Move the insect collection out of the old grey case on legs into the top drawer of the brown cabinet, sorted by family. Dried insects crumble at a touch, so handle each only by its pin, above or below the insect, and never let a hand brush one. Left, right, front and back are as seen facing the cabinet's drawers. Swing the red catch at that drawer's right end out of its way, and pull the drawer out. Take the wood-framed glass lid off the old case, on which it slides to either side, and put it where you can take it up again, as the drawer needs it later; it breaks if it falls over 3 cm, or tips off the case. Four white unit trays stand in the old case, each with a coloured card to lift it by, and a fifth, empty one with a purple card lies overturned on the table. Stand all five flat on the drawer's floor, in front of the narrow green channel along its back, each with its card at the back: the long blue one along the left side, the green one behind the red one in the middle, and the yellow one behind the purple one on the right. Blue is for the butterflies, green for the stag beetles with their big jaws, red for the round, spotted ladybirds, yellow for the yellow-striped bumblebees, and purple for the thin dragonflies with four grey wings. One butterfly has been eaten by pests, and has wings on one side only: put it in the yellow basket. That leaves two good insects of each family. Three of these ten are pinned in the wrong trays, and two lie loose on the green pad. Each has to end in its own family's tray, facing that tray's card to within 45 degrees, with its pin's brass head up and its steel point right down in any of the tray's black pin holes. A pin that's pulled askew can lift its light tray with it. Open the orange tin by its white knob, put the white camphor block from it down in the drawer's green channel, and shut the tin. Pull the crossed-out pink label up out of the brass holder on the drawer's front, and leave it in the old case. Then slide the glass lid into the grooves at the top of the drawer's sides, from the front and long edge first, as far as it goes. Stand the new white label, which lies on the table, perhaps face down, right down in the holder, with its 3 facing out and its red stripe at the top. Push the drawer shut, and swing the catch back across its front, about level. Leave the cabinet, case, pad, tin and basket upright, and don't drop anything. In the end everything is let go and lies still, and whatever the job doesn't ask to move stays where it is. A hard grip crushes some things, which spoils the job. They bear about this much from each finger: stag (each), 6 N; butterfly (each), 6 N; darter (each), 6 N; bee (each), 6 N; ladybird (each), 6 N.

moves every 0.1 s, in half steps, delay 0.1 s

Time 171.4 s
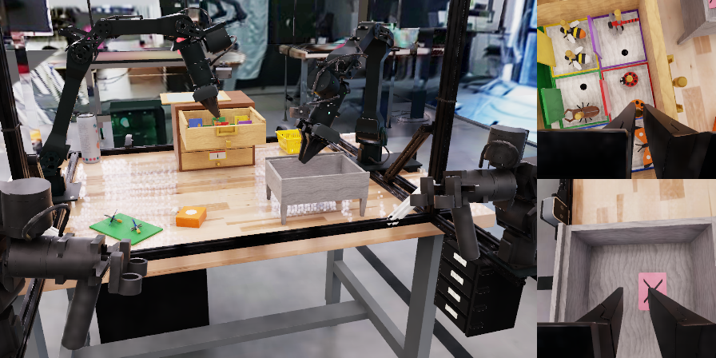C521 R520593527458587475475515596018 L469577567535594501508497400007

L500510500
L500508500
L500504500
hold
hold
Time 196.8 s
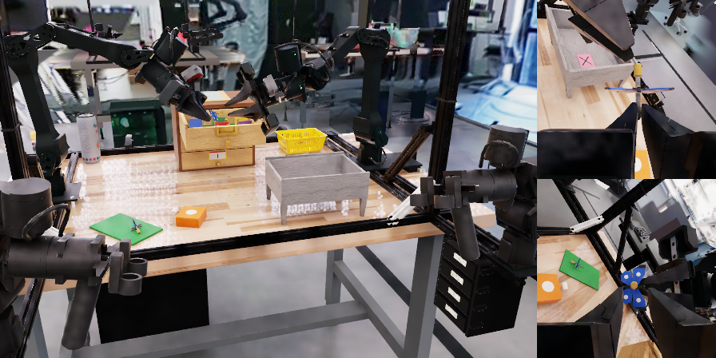C521 R476559527415523453456419540018 L468568527575552459477463410004

R490500493
R489502494
R492502494
R491500496
R492500494
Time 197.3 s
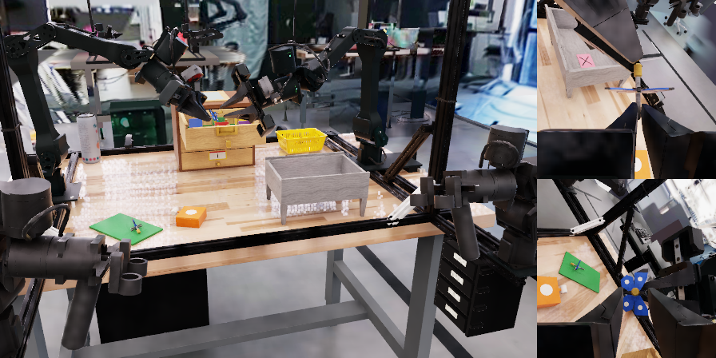C521 R473560526415523452456420540018 L468568527575552459477463410004

R492500494
R495502496502500501490
R500500497500500503490
R501500498500500500493
hold
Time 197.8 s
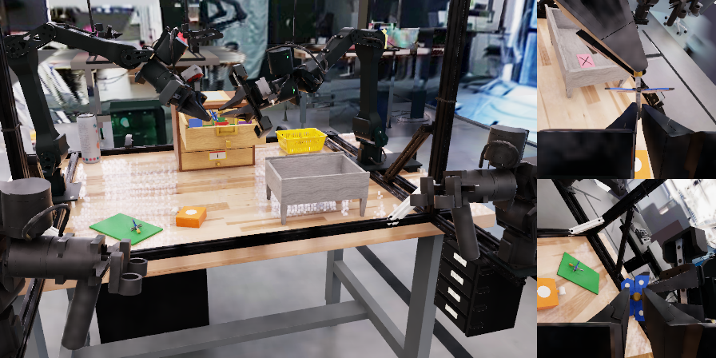C521 R472560525415523452456419539008 L468568527575552459477463410004

hold
hold
hold
R499500502500500500509
hold
hold
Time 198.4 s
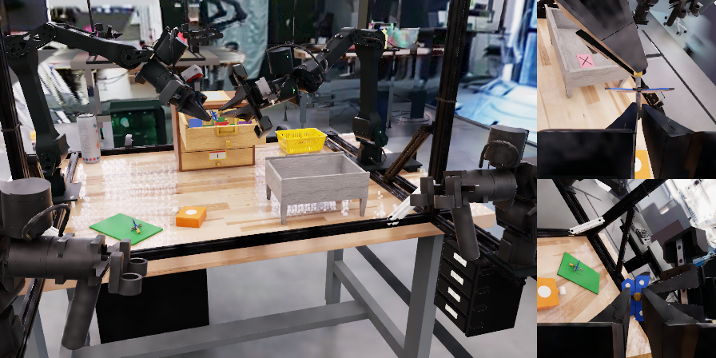C521 R472560525415523452456419539007 L468568527575552459477463410004

hold
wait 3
L500500500500500500515
L501500498500500500515
L500500500500500500510
hold
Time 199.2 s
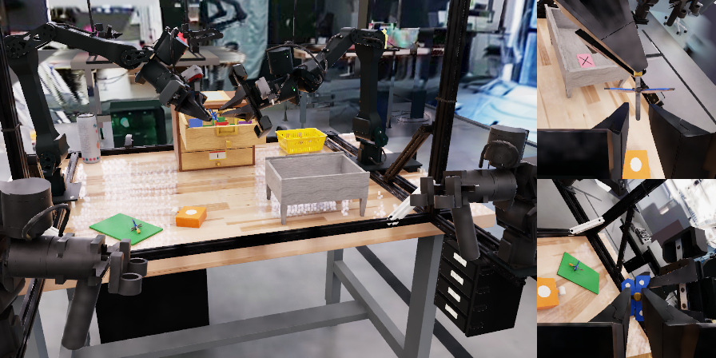C521 R472560525415523452456419539007 L468568527575552459477463410017

hold
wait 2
L479486511
L459472521
L449478517503504502500
L451492505506510505500
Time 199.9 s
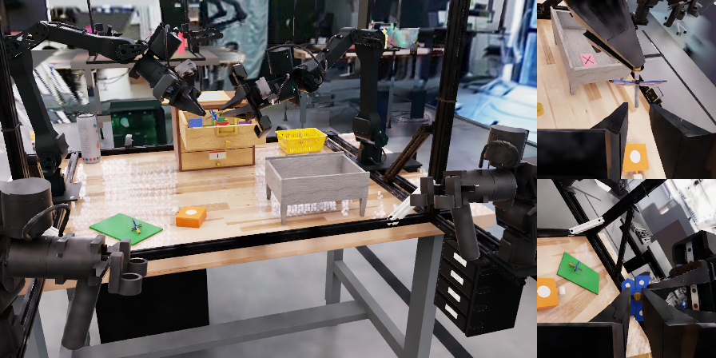C521 R472560525415523452456419539007 L463565529575553459477463410018

R491504521496508489500 L458520483514518508500
R481506541490516477500 L461542468520522510500
R485506533489514482500 L476536472515516507500
R486506532491514483500 L475536473516516509500
R481508541490518477500 L470542467519520512500
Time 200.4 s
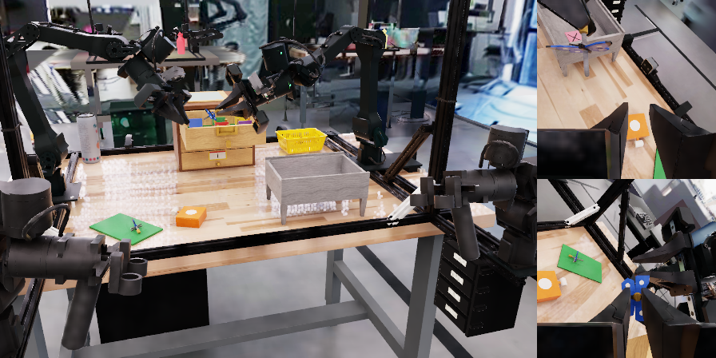C521 R469561531414530458451427548007 L454570524565562456466472410018

R485504533492514481500 L475536473516516509500
R485504533490514480500 L477536475514516508500
R483506539490516477500 L470544467517520511500
R483506535492514481500 L475536473514518508500
R485508533492514481500 L474538475516516509500
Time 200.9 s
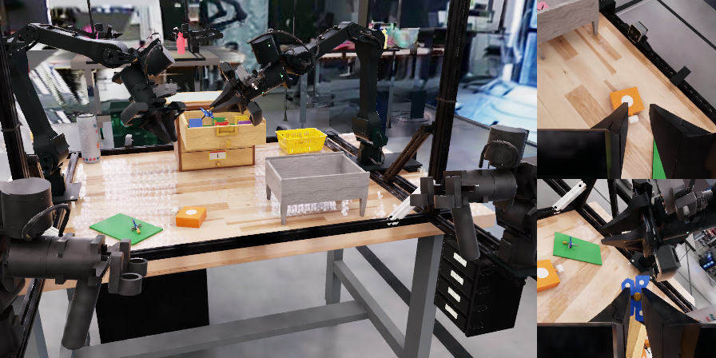C521 R464562542415542468447441561007 L447580516552573456453481414018

R483508539488518476500 L470544467519520512500
R486506535490514480500 L475538473516516509500
R487506533492514481500 L477536475514516508500
R483510539490516477500 L470544467517520511500
R485506533492514481500 L475536473516518509500
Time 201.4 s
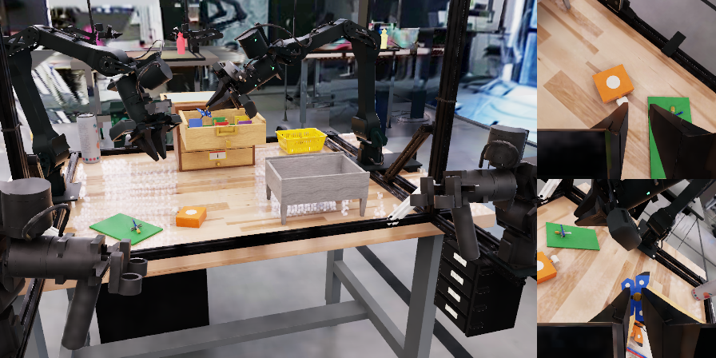C521 R460563550420554475447455572007 L440589509539582459442488420018

R485506533490514480500 L475536476516518509500
R482508537488516476500 L470544470520520510500
R485506533491514483500 L475536473514516508500
R486506532491514483500 L475538473516516509500
R483508539490516477500 L470544467517520511500
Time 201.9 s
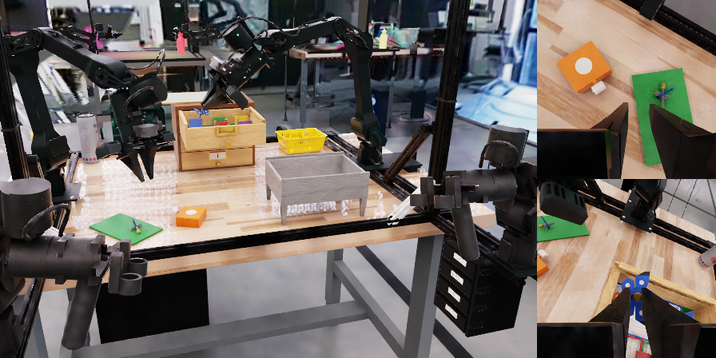C521 R456565560426565480452470582007 L433599503527590466431494428018

R487504533492514481500 L475536473514518508500
R486506532490514480500 L475536476514516508500
R481506538488516476500 L470542467518520509500
R486504535489514482500 L475534473516516509500
R487506533490516480500 L490514493506506505500
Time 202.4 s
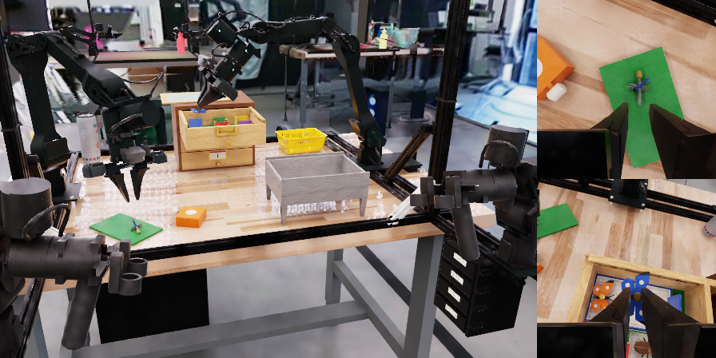C521 R452566570437576483460486590007 L426609495514596476420497440018

R484508538490518477500
R486504532491514483500
R490514523492510487500
R491518518494508488500
R491520518496508489500
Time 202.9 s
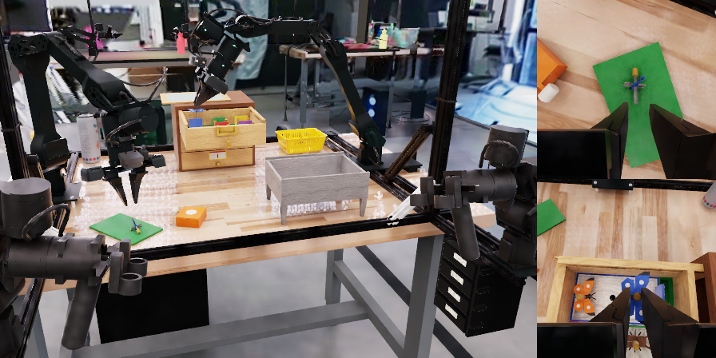C521 R449569578447583484470499595007 L425610495513597478419497441018

R496518509499504494500
R499520502
R500522500
R500516500
R500512500
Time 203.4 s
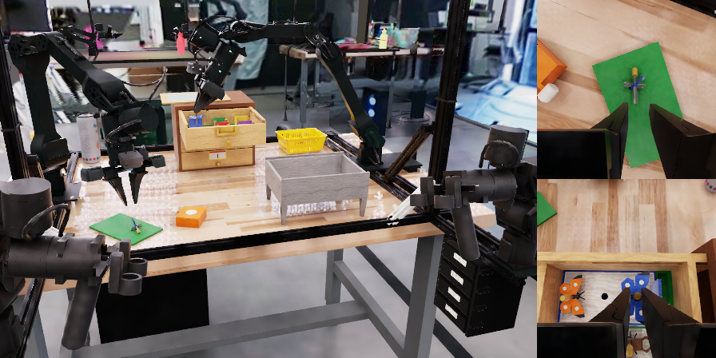C521 R448573579449585485472500596007 L425610495513597478419497441018

R500512500
R500512500
R501512498
R500510500
R500506500
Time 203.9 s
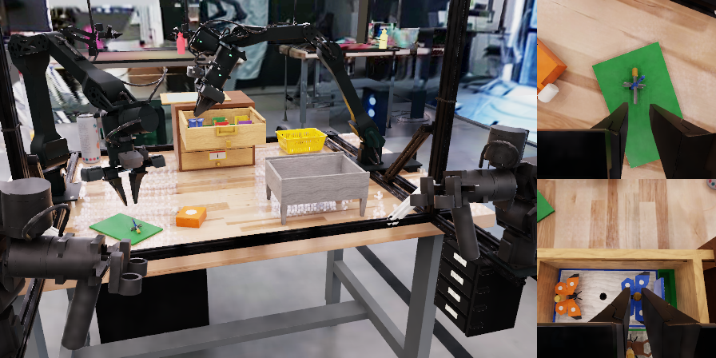C521 R448576579449585485472500596007 L425610495513597478419497441018

hold
hold
hold
R500508500
R500512500498500499500
R500510500
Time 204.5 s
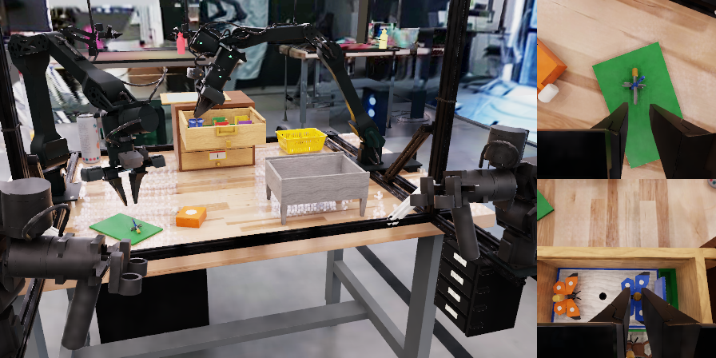C521 R448577579449585485472500596007 L425610495513597478419497441018

R500504500
hold
R500506500
R500510500
R500510500
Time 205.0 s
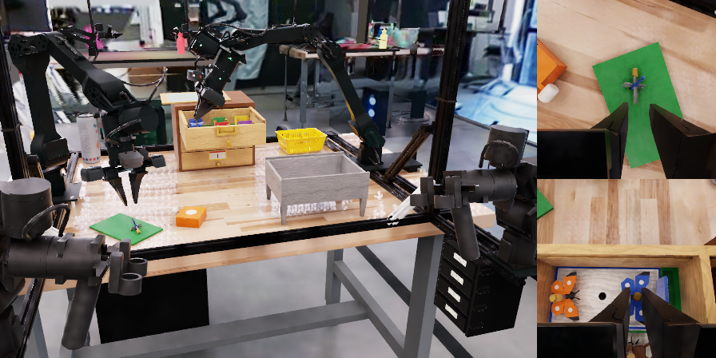C521 R448579579450585485472501596007 L425610495513597477419497441018

R500508500
R500510500
R500510500
hold
hold
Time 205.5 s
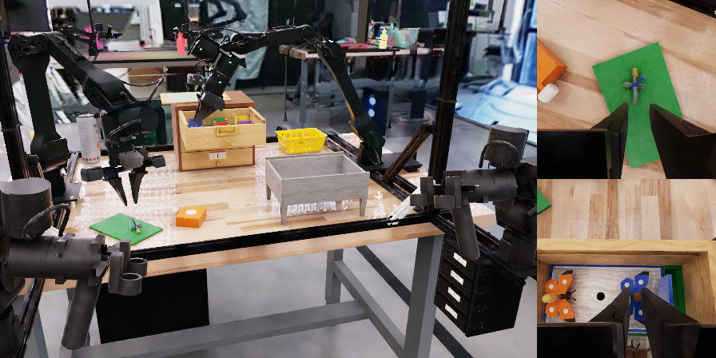C521 R448581579450585485472501596007 L425610495513597477419497441018

hold
hold
R500504500 L502500497512500507500
R500506500 L502500497525500517500
R500506500500500500514 L502498497531500521500
R500504500500500500512 L502500497531498521500
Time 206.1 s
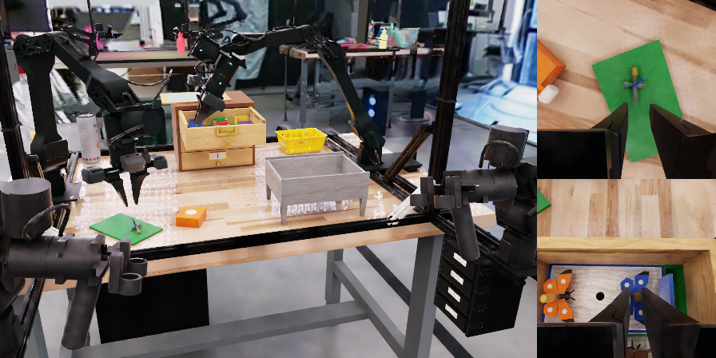C521 R448581579449585484472501596011 L426610494504600491419498441018

R500502500500500500508 L502498497519500512500
L502500501506500505500
R502494501
R503486500
R500484500
